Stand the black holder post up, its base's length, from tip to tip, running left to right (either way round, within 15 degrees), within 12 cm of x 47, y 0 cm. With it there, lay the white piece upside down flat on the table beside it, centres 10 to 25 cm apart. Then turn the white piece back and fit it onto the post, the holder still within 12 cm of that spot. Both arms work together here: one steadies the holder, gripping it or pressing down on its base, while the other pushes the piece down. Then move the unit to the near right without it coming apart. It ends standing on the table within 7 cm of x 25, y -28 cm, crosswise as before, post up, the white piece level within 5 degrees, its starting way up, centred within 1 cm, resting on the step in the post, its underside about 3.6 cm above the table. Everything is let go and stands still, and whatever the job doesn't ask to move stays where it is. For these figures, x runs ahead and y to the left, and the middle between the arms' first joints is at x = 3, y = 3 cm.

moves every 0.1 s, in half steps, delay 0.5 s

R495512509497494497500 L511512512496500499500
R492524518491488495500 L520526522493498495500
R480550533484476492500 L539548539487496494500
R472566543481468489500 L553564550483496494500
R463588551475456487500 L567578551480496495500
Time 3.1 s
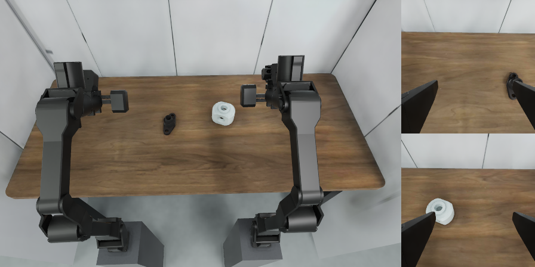C557 R550638377499566575600499503086 L424640371499568573600500502085

R460602554473450486500 L568582547480494495500
R455610550474446491500 L575584541480494495500
R457612544475446493500 L576582532482492498500
R461602533480452497500 L578584525484494503500
R466592526484456499500 L582584520486494504500
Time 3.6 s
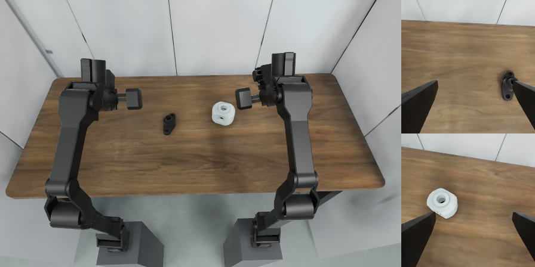C557 R545651385488576564596493525086 L434653381500576565600497504085

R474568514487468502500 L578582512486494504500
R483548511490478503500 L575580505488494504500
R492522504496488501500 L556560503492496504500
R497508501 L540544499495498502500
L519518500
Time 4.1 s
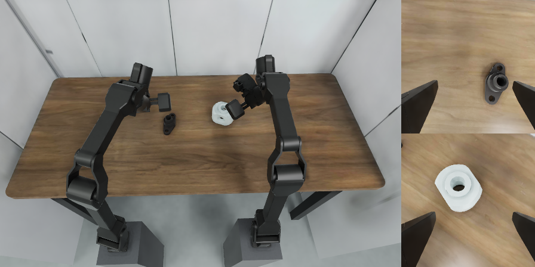C557 R535678394468587538576499565086 L454674388496585552599498510085

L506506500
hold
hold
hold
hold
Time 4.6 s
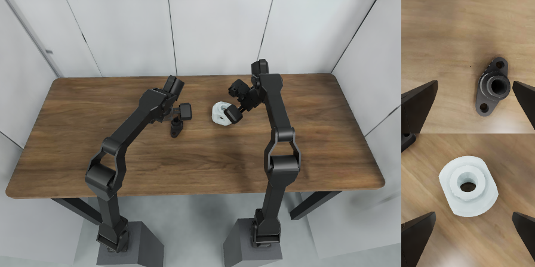C557 R532684395464588531568503573086 L467688388492588546599502512085

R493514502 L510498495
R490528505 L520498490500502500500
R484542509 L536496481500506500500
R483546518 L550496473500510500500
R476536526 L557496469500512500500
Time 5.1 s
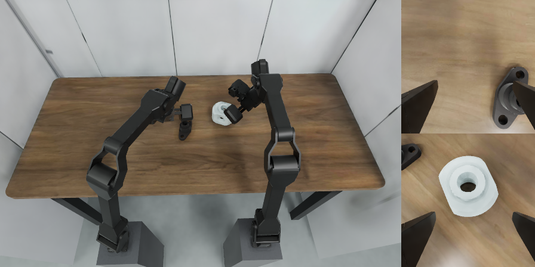C557 R532684395464588531568503573086 L467688389492588546599502513085

R472524531 L557494469500510500500
R471508536 L542494476500508500500
R471502541 L529496483
R474500538 L513500494
R480502533 L505500498
